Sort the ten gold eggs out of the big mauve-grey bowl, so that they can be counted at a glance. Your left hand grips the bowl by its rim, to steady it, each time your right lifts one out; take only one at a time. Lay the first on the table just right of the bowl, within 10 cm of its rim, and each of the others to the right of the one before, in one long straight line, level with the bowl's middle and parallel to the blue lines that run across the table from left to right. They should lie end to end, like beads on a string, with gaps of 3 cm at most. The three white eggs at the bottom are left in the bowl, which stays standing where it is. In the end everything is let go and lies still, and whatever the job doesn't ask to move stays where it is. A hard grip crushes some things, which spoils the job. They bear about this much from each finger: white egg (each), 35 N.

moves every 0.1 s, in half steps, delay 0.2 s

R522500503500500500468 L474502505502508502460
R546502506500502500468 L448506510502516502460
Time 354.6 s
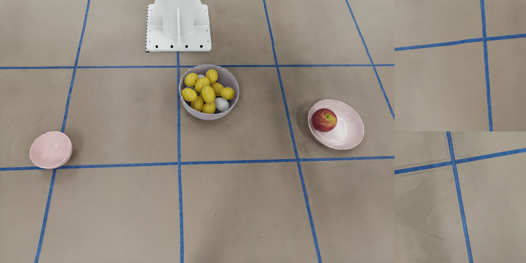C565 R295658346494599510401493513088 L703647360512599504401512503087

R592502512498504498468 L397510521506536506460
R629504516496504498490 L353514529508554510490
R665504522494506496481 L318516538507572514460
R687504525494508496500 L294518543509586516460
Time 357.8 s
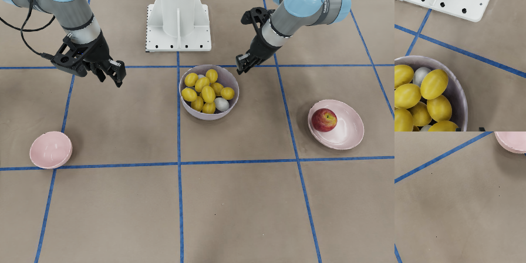C565 R442662364509599495408510539056 L544673386474596510587519545024

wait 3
L496520502
L490540506
L484558507500498502500
L480568507
L480566507
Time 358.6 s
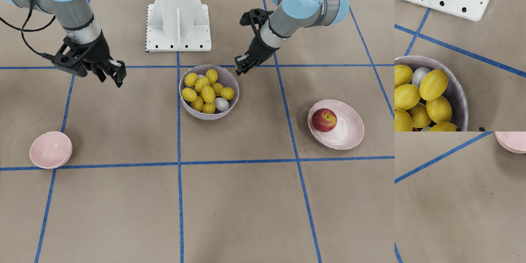C565 R442662364509599495408510539056 L543675387475596510587519545024

L482560505
L484552505
L486548505
L490534504
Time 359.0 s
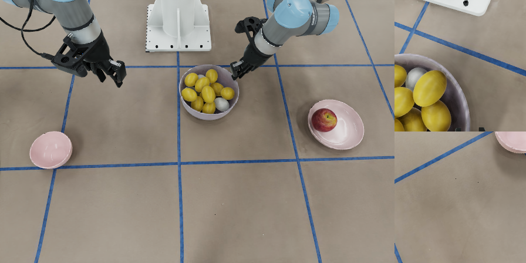C565 R442663364509599495408510539056 L541684388474596509587519546024

L494524502
L496512502500500500476
L498504500500500500476
L498500500500500500476
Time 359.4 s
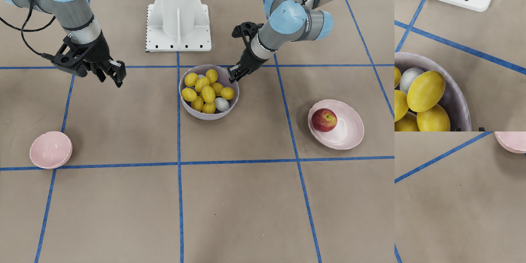C565 R442663364509599495408510539056 L540687388474596509587519546024

L500500500
L500500500500500500484
L500500500500500500494
L500500500500500500494
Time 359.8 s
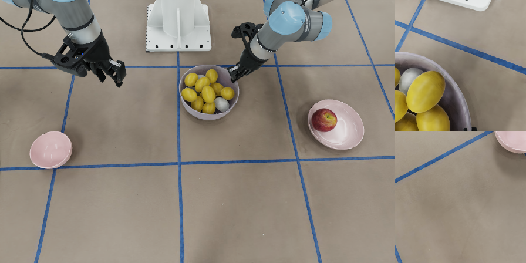C565 R442662364509599495408510539056 L540687388474596509587519546006

R526502501 L500500500500500500494
R550502502
R602506503504490506500
R644508505505482512500
R682510506513468519500
R706510509517456525500
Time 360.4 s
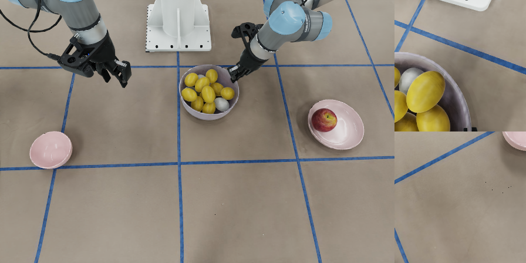C565 R450663364508600496408509537056 L540687388474596509587519546006

R722508510525444531500
R730508512529438533500
R732506513535434534500
R734504515537432532500
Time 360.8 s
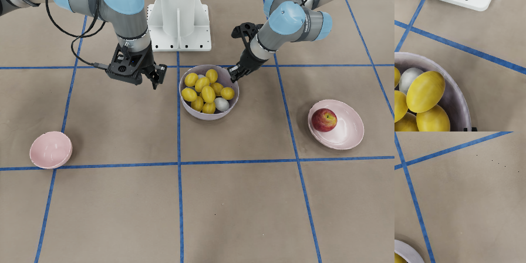C565 R474665364497600504402497519056 L540687388474596509587519546006

R730502514537438528500
R724500514537442524500
R690500513529458517500
R656500513521470513500
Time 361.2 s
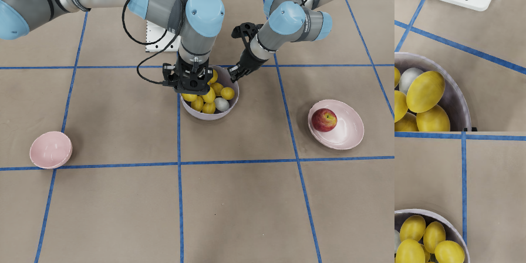C565 R506666365480597517402482488056 L540687388474596509587519546006

R604498511514482509500
R566500509508490504500
R536500508504494502500
R518500505
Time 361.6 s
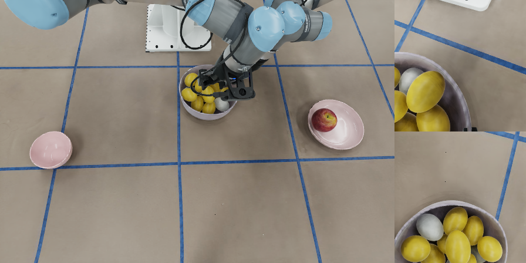C565 R520666366475594521405480477056 L540687388474596509587519546006

R510500504
R506500504
R504500504
hold
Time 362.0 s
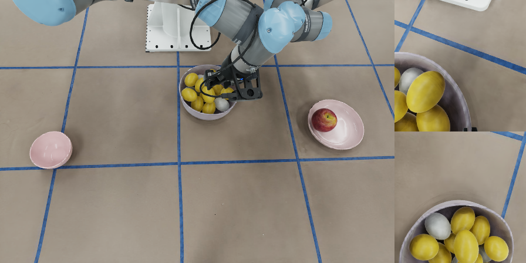C565 R522666366474594522405479476056 L540687388474596509587519546006

hold
hold
hold
hold
